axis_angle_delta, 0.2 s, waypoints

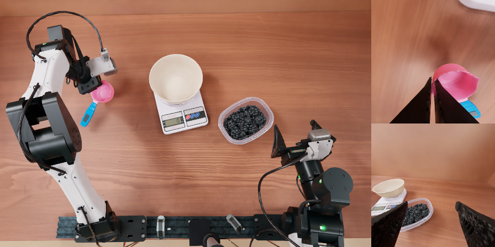R 243 -239 212, 98 12 -16, 13 -99 0, 92. L 448 318 67, 17 -21 -96, -92 -39 -8, 5. Camera 28 24 902, 31 2 -95, -1 -100 -2

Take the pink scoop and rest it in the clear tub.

right position: 0.1 2.7 3.2; rotation: -0.73 0.12 0.68 19.2
left position: -0.5 -3.7 7.9; rotation: -0.39 -0.02 0.92 24.9; gripper: 0.0
